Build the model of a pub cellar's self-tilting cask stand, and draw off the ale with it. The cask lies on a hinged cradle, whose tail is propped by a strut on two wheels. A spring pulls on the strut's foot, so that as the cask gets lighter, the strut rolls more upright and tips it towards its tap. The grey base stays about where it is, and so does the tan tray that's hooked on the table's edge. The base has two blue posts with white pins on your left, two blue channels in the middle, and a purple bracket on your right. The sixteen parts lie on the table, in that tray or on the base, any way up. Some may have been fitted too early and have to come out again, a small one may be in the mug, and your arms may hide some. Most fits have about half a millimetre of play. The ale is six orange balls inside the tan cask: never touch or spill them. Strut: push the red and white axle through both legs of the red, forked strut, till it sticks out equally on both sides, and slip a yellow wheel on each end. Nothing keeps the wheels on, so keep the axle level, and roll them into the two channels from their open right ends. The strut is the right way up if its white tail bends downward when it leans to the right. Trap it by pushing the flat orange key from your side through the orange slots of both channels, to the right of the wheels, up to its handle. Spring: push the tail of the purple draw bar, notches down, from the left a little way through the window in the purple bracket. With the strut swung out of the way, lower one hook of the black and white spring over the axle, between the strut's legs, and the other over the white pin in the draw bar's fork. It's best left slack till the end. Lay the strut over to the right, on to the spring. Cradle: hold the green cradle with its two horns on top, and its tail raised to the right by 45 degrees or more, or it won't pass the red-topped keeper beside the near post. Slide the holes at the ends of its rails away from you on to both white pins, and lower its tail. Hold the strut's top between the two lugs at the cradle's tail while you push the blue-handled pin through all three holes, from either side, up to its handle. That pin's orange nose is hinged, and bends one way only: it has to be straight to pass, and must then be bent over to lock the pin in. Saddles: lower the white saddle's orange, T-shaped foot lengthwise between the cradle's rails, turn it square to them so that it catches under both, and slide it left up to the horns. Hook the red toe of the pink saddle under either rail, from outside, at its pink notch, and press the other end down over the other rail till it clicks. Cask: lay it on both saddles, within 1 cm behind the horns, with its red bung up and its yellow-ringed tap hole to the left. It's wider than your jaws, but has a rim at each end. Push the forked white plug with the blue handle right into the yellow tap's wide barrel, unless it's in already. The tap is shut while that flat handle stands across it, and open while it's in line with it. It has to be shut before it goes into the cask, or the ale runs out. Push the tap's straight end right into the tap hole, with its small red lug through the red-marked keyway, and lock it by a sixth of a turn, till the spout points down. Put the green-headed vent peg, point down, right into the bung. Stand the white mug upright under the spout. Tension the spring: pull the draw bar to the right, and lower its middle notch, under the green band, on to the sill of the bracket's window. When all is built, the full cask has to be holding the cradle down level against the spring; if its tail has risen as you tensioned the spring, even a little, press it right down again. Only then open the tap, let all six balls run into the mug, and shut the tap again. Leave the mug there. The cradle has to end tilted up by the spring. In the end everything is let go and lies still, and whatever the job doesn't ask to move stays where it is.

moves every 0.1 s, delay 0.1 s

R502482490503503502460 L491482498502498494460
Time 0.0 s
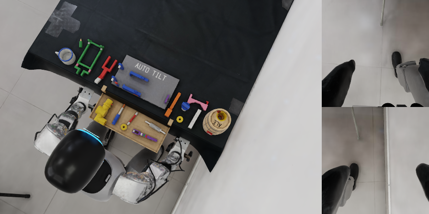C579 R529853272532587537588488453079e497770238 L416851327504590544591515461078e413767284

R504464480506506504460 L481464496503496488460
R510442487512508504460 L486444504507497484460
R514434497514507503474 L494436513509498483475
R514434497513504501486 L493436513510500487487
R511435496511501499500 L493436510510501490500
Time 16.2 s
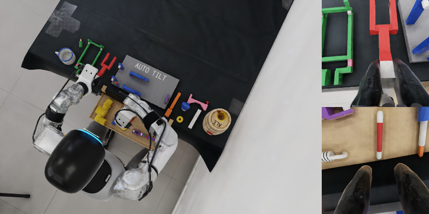C579 R478805306499600500421499562027e508746272 L441790340535571561587500450014e402766280

R502514499
R501512499
R502510499
R502509499500501499500
R501507498
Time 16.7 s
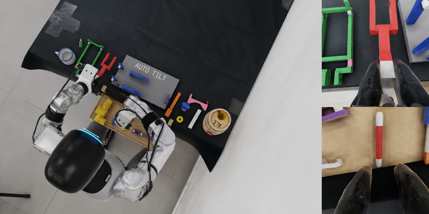C579 R478810306499600500422499562027e506747272 L441790340535571561587500450014e402766280

R502508498
R501508499
R502508499
R501506499500500500472
R501504498500499500472
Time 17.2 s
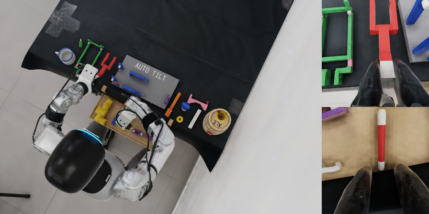C579 R478812305499600500423499563015e506748272 L441790340535571561587500450014e402766280

R501502498500499500486
R501502498500499500494
R499502498500499500494
R499502498500499500494
R500502498
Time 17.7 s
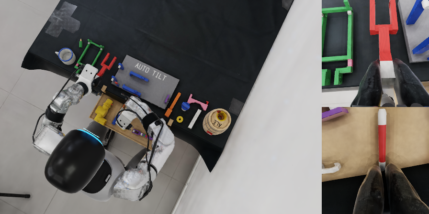C579 R478812306499600500422499563007e506749272 L441790340535571561587500450014e402766280

R500502498
R500502499
R499501499
R500501499
R501501499
R501501499
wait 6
R500496499
R500490499
R499478499
R500468502
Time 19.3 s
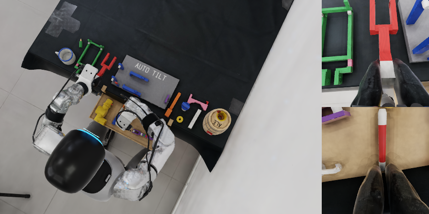C579 R478810304499600499421500562007e507748271 L441790340535571561587500450014e402766280

R499474504
R497485504
R498493503
R499494504
R499494504
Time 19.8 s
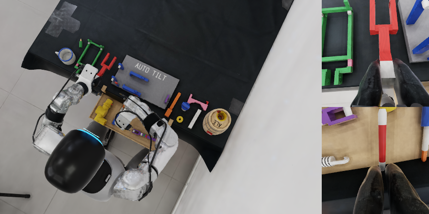C579 R478805304499600499421499561007e509746271 L441790340535571561587500450014e402766280

R500494504
R500495503
R500497502
R501499501
hold
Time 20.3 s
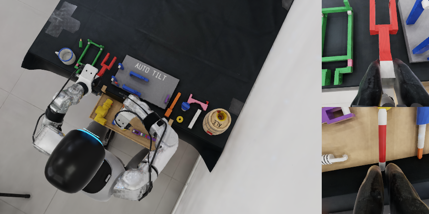C579 R478804305498600500421498562007e510745270 L441790340535571561587500450014e401766278

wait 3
R506493493499505503494 L493492496507502500490
R512487485499511507494 L487485493513504501490
R514483484499515510494 L491478493519506500490
R508483487499515512494 L499476496521506499490
R506484493500516512494 L505478496521506499490
R507485495499516512494 L506479495521506500490
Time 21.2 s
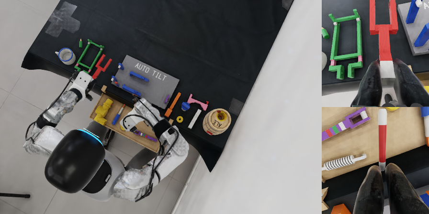C579 R484798300487599500436492577007e518744263 L437785336538558572583512446014e393762270

R507485498500516512494e514491485 L508480495521506500490
R507485500500516513494e513490485 L509481494521505501490
R509486500499517512494 L511482494521505501490
R508486501499517513494 L511484493521505501490
R510485503500517512494 L513486493521505501490
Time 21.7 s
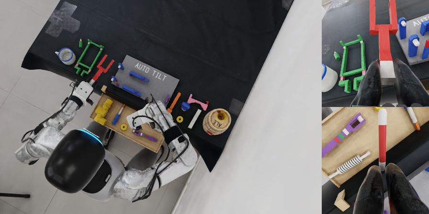C579 R489792300471596504460484590007e523741256 L440778334543536583579529446014e389759263

R510485504501517512494 L514487492521505501490
R511484506501517512494 L516488492520506501490
R512484507501517512494 L517489491519506501490
R513485509501517512494 L519491490519505502490
R515485509501518512494 L520491490519505501490
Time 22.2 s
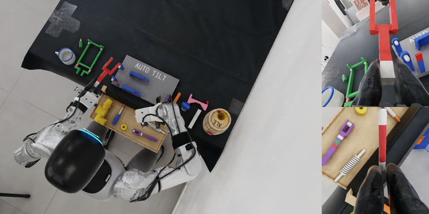C579 R494785302457589514486478597007e526739251 L447774331549512586574546452014e390759262

R516485510501518512494 L522492490519505501490
R516485511501518512494 L523493489519505501490
R516485513501518512494 L526494489519505501490
R517485513501518512494 L527495489519505502490
R518484514502518512494 L529496489518506502490
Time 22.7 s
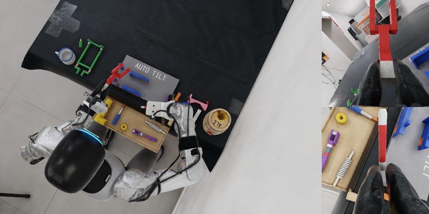C579 R500779307448581527514477596007e527738248 L457770328555488583570560462014e395763266

R518484515502518512494 L531497488518506502490
R517486516502517511494 L531498489517505501490
R515489514502515510494 L529500490514504501490
R512491512502512508494 L524501491511504501490
R508494508501508506494 L517501492507503501490
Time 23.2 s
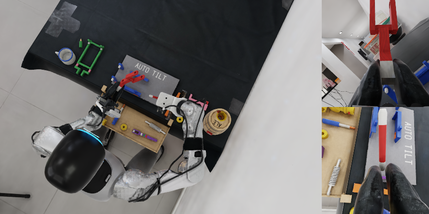C579 R506773313444572541538479590007e527738248 L469769326560471574566570473014e402767271

R505496509501507505494 L514501494505502500490
R504497511501506505494 L512500495504501500490
R504496511502506504494 L511500496503501500490
R504496510502505503494 L509500497
R504496508501505502494 L508500497502501499490
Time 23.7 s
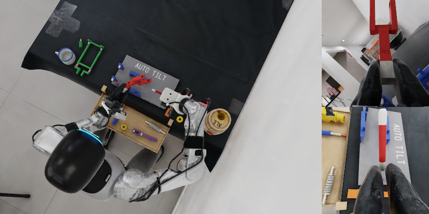C579 R507772316443568546546480587007e527739249 L473770325562468571565572476014e405768273

R503497508501504503494 L508500497
R503497507501504503494 L508500497
R503497507501504502494 L508499497502501499490
R503497506501503502494 L507499497
R502498505 L505498497
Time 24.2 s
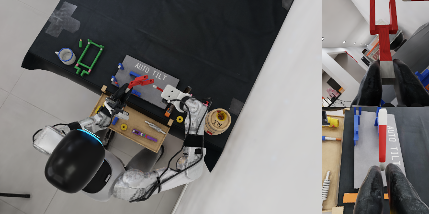C579 R507771319443566549550481584007e526739250 L475770325562466570565573478014e407769274

R502499503 L504498497
R501498502 L503498497
R501498501 L503497497
R501498501 L503497497
R501498501 L502498498
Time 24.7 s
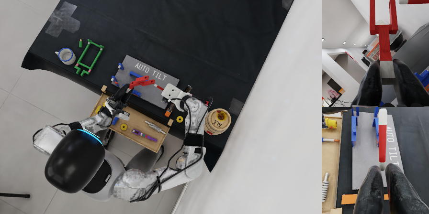C579 R507771320443566549551482584007e526740251 L476770324563466570565573478014e408769274

L502498499
hold
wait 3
R500500500500501500494
R500499501500502500494
hold
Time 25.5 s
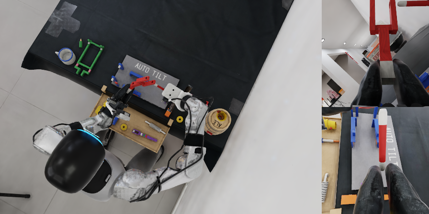C579 R507770320443565550552481583007e526739251 L476770324563465570565572478014e408769274

hold
hold
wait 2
R498498500
R497496501
R495495501
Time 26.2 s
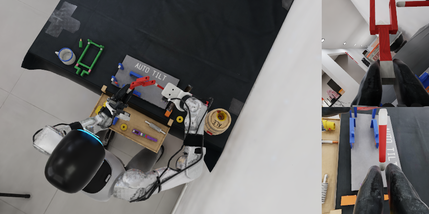C579 R507770320443565550553482583007e526739251 L476770324563465570565572478014e408769274

R495494502
R495494502
R494493502
R495495502
R497496501
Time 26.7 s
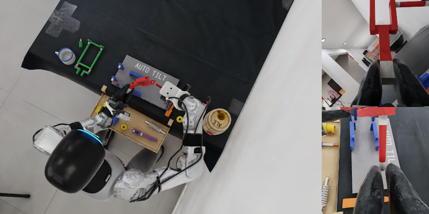C579 R505768321444565551553482582007e526738251 L476769324562465570566572478014e408769274

R498499500
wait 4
R496496502
R493492503
R491490503
R491490503
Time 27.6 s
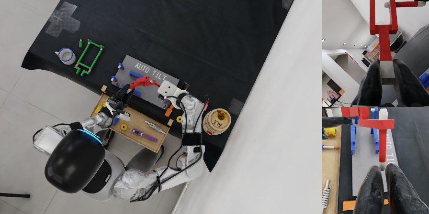C579 R504766321444565551553481583007e526738252 L476769324563465570565572478014e408769274

R490490503
R490490503
R490490504
R490490504
R493493503
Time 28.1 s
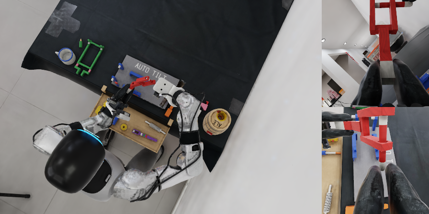C579 R500762323445566551553482583007e526736253 L476769324562464570566572479014e408769274

R494495502 L500502499
R495496501 L501503499
R495496501 L501502499
R495496501 L501502499
R495496501 L500502499
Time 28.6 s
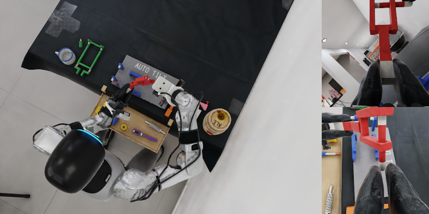C579 R500761323445566551555482582007e526736254 L476769324561464570566572479014e408769274

R496496501 L500502500
R496497501
R497497501
R497497501
R497497501
R498498501
R499498501
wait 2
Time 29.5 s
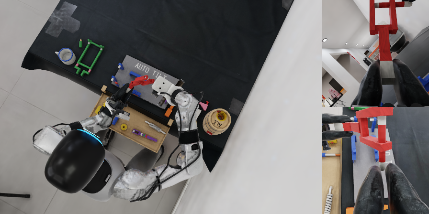C579 R500761323445566551554482582007e526735254 L476768324561463570567571479014e408769274

hold
L501502500
R498497501 L500502500
R496494502501499499494 L500502499
R496495502 L500503499
R497497501 L501503499
L502505499
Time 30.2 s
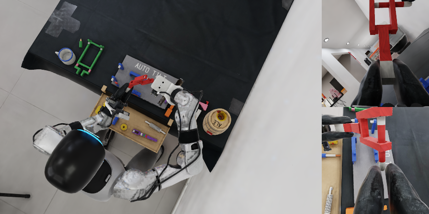C579 R499760323445566551554481582007e526735254 L475768325560462570568571480014e408769274

L502505499
hold
R504504499
R504504499
R504504499
R503503499
R503503499
R503503499
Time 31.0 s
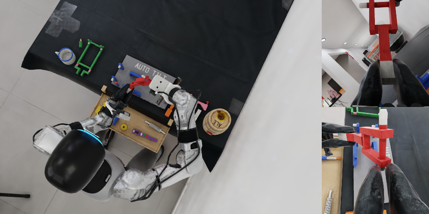C579 R497758324443565551552480583007e526735255 L476769324562465570566572478014e408769274

R502502500
R502502500
R502502500
R501501500499501500514
R501501500499501500510
R501501500500500500507
L500496499
L499495500
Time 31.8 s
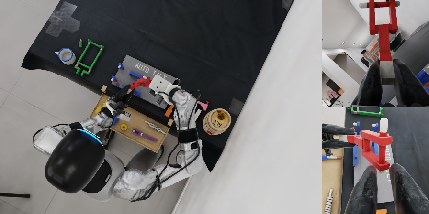C579 R497758324443565551551480584016e526735255 L477771324563467570564573477014e408769274

L499495500
L499496501
L499496501
L500497500
L500497500
